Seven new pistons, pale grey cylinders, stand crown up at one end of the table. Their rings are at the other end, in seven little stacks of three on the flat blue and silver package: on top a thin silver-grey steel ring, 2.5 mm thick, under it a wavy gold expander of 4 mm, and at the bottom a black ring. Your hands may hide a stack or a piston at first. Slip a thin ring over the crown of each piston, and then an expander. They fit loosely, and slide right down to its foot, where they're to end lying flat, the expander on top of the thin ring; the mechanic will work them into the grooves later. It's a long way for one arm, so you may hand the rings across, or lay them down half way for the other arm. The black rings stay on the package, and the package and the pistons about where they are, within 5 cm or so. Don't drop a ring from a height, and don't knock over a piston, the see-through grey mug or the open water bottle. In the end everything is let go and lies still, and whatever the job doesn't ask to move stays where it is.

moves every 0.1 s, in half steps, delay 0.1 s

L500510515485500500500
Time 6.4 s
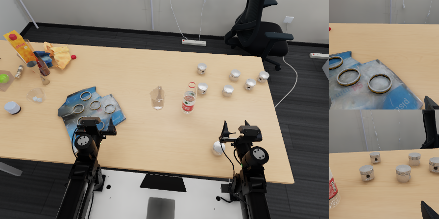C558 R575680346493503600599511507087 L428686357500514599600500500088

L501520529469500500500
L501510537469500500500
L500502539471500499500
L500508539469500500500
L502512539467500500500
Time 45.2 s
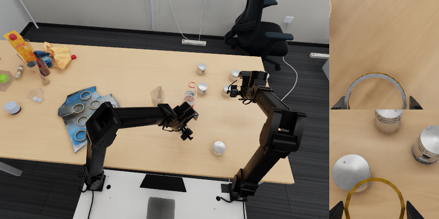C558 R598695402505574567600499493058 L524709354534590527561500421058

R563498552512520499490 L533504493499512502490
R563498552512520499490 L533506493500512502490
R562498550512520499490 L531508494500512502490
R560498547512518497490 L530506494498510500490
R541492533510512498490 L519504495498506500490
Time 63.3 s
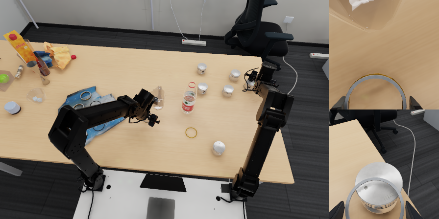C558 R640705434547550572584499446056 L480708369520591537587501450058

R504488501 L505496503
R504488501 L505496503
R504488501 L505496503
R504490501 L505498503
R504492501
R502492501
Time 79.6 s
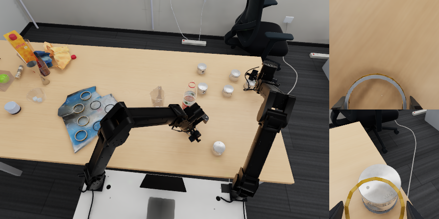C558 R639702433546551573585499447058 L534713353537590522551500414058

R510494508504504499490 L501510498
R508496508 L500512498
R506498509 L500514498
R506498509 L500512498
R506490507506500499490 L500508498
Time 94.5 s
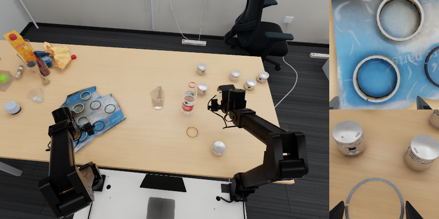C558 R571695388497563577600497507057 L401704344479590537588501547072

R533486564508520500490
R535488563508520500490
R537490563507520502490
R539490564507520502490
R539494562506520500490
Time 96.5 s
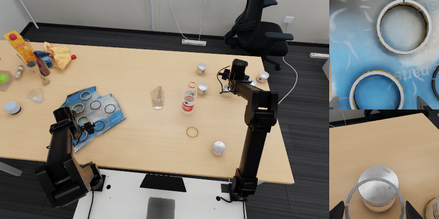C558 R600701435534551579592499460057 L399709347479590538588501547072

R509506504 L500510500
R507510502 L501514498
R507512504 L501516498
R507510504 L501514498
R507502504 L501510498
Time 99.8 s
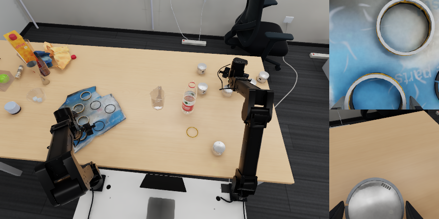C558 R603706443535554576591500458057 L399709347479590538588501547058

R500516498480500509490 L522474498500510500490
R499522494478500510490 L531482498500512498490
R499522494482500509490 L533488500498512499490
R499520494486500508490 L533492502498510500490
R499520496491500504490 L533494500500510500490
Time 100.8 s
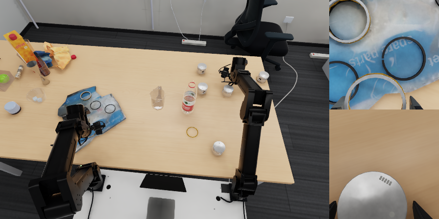C558 R603711442531568566591500458072 L414704348488590542596500528058

R496450493500494500500 L530502496498508500490
R495428487500488500500 L531502498498508500490
R488434468502484500500 L532502498500508502490
R482458447500482500500 L532502498500508502490
R478482438500482500500 L531500498500506500490
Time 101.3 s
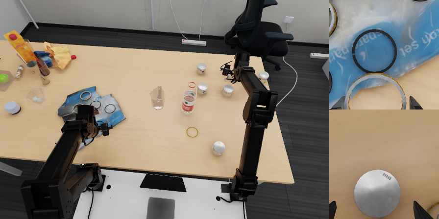C558 R601701437525569568594500465072 L422705348491590542598500520058

R476486438502482500500 L529500501498506500490
R476484440502482500500 L529502501499508502490
R476484440504482499500 L531500500500508502490
R472490441504480499500 L532498502500508502490
R470494442502480500500 L530498503500508502490
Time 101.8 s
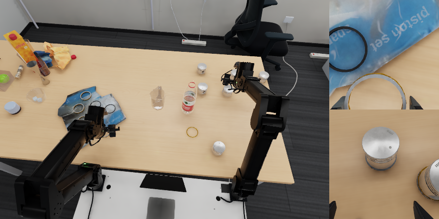C558 R597700420516571569597500477072 L430705348495591542599501510058

R465494445502482500500 L530496505502506501490
R463494445502482500500 L531496507502506500490
R455498447502480500500 L531496507502508500490
R452500448502480500500 L533496506502508501490
R450502449502480500500 L533496506502508501490
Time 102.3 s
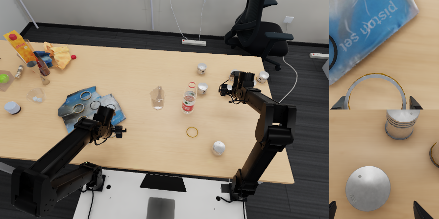C558 R588701404505572570600500492072 L439706348499591542600501500058

R448502451502482500500 L531496507502508501490
R449504453502482500500 L531496507504508501490
R445506454502480500500 L533496506504508501490
R445508454502480500500 L533496506502508500490
R443508457502482500500 L533496506502508500490
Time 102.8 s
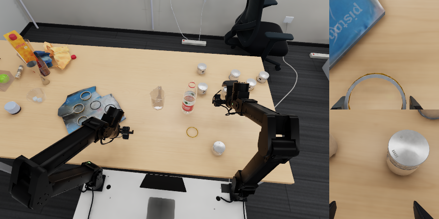C558 R576703392496572569600500507072 L447706349503591542600501491058

R443506457500482500500 L533496506502508501490
R443506457500482500500 L533496506502508501490
R445508454500482502500 L533494506504508501490
R446510452500482502500 L533494506504508499490
R446510452500482500500 L533496508502508500490
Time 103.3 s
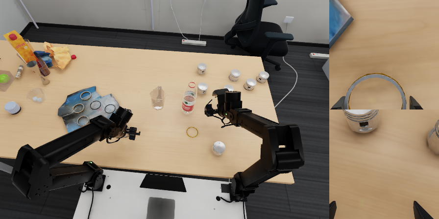C558 R565705381487572568598500519072 L455707349506591542599501483058

R446508452500482500500 L535496508502508500490
R450508451500482500500 L536496505502508500490
R454508450500482500500 L534496506502508501490
R454510448500482500500 L533496506502508501490
R453508446500484500500 L533496506504508501490
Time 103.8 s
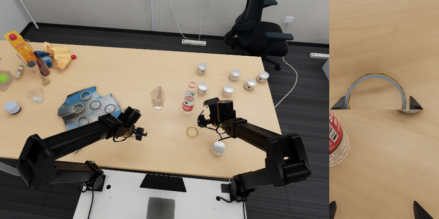C558 R552707368476573564594501534072 L464707349510591540596501474058

R455508446500484500500 L534496506504508499490
R459508445500484500500 L535496508504508499490
R462510448500486500500 L533496506502508500490
R468508455498488500500 L528496505502508500490
R474506463498492500500 L522496505502506500490
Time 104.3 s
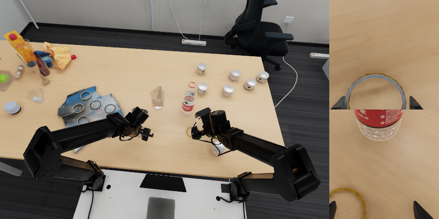C558 R543709356468573561589500546072 L471707350513591540594501467058

R486506477 L515496502
R491508480498496499500 L513496503502504500490
R491506480498496499500 L513496503
R488506478498494499500 L513496503502504500490
R491508480 L511496503
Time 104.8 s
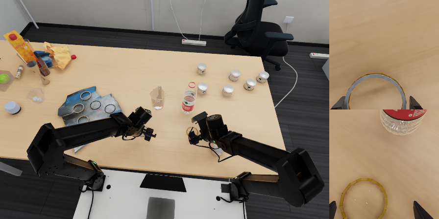C558 R539709352465573559586500550072 L474707350515591540593501464058

R493508481498496500500 L511496503
R494506483 L511496501502504500490
R492506486498496500500 L511496501
R492506486 L511496501
R495506489 L507496502
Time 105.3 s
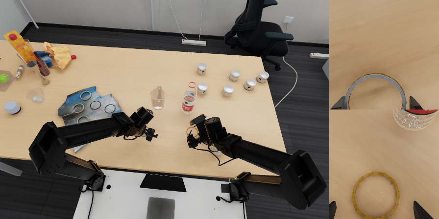C558 R537710348463573557585501553072 L476707350515591540593501462058

R499504494 L505496503
R501504496 L503496503
R501504496 L503494503
R501504496 L503494503
R501504498
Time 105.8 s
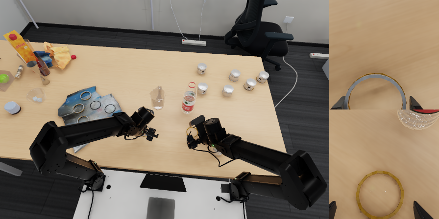C558 R537710347463573557584501553072 L477707350516590540592500462058

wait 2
R497514511500492498500
R493528522500484500500
R489526523502478501500
R488516518505476503500
R490506511505484503495
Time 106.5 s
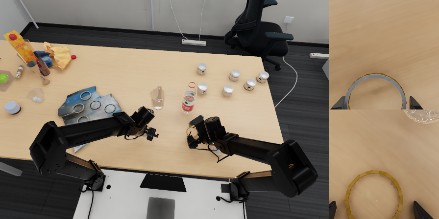C558 R537715350460575553580501560072 L477707351516590540592501462058

R494502501502492501495
R497502497
R497502497
R497502497
R497502497
R497502497498496500478
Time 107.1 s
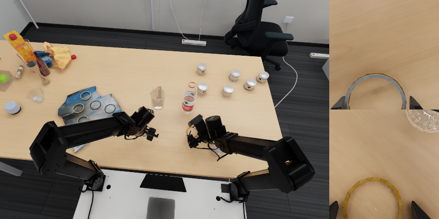C558 R536716351457573552578501563068 L477707350516590540592501462058

R497502497498498500478
R499502496498500500488
R500502498498500500488
R500502498498500500488
hold
R500500498
R500488498 L512502499500506500490
R500476498 L527502501500510500490
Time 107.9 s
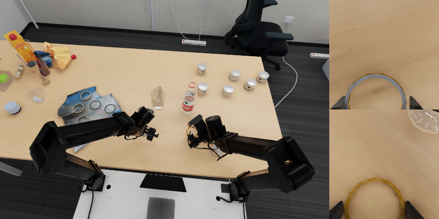C558 R536715351456574551577502564058 L477707350516590540592501461058

R513458511504508499490 L535502501500512500490
R525444525508516500490 L538500503500512498490
R544452536510520499490 L540502502500512498490
R559462543510522499490 L539502500500512498490
R561468544510522499490 L539502500500512498490
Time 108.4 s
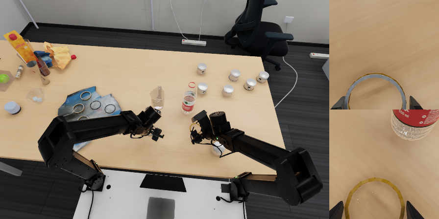C558 R541708353460573555581501558058 L484707351518590539589502454058

R557466545511518501490 L539502500500512498490
R556466548511518501490 L539502500500512498490
R556466548512518499490 L539502500500514498490
R555468552512518499490 L539502500500514498490
R553470554510518499490 L539502500500514498490
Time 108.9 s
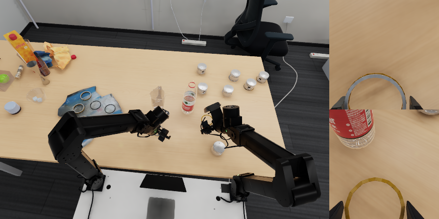C558 R554703362469571564590500544058 L493708351522590537584502446058

R550470559512518499490 L539502500500512498490
R549468562512518499490 L539502500500512498490
R546468567514520498490 L539502500498512499490
R545468569515520500490 L539502500498514499490
R545470571515522500490 L537502499498514499490
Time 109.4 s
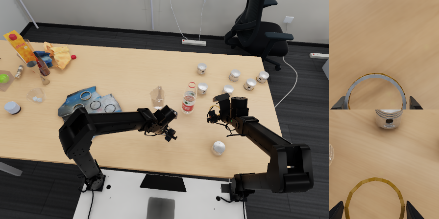C558 R564699374477568570595499532058 L501708352525590535579502439058

R543468571514522498490 L536504497498514499490
R542468574514522498490 L536504497500512498490
R540470574514522498490 L536504497500512498490
R540472574512524499490 L539502498500514498490
R542472574514524498490 L539500498500514498490
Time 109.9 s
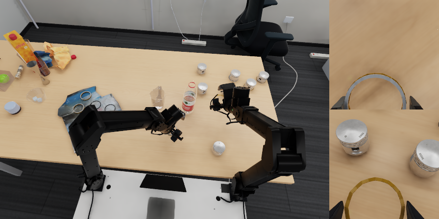C558 R572697389488565575598498518058 L510709352528590532573502432058

R542472574514524498490 L539502498498514499490
R544474573514524498490 L538502496498512499490
R546476573514524498490 L536504497498512500490
R545478571514524498490 L536504497498514500490
R547480570514524498490 L534504497498514500490
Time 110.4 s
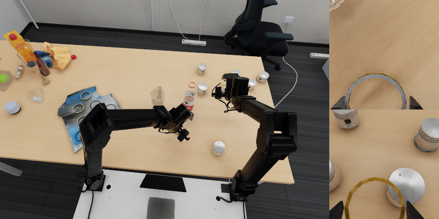C558 R579696406500561579600498502058 L519709353531590529566501425058

R551482569514524498490 L534504495498514499490
R552486567514524498490 L536504495498514499490
R552486567514524498490 L536504497498514500490
R554488565514524498490 L536502497498512500490
R555490562514524498490 L536502495498512499490
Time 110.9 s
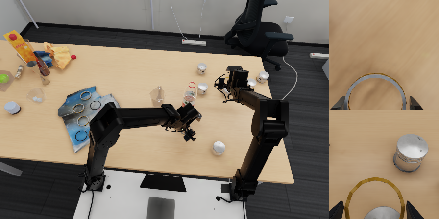C558 R589698421512558581599499486058 L528709353534590526559502419058

R555494560514524498490 L534504495498514499490
R552492557514522498490 L532506496498514500490
R539486540512516499490 L522506496498510500490
R536482534512514497490 L511512495498508499490
R534482535512514497490 L507514496498508499490
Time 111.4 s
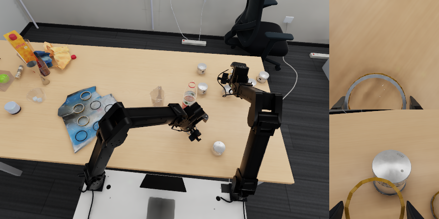C558 R596702431521555581597500475058 L534710353535591524553501415058

R533484531510514498490 L507516496498506499490
R531484525510514498490 L506514499498506499490
R528482520510512498490 L506512499
R522482513508510498490 L504508499
R517484510508508498490 L502508500
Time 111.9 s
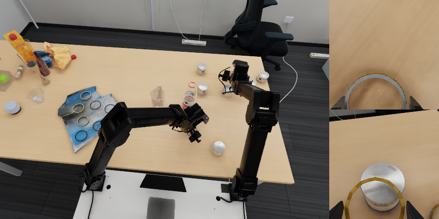C558 R600703436525554580595501470058 L534713353536591522550501414058

R515488511507506496490 L501510498
R515494511507506496490 L501514498
R515492511507506496490 L501514498
R515484511509506496490 L502510500
R514482507507504496490 L502506500
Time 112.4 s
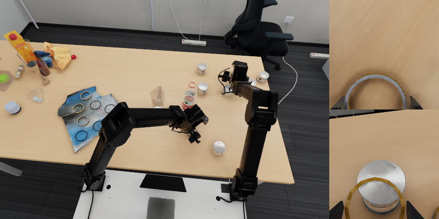C558 R600706437526554580595500469058 L534715353536591522550501414058

R514482505507504496490 L502504500
R514482505508504498490 L501504498
R512482505506504499490 L501504498
R512482505505504497490
R510484506505504497490
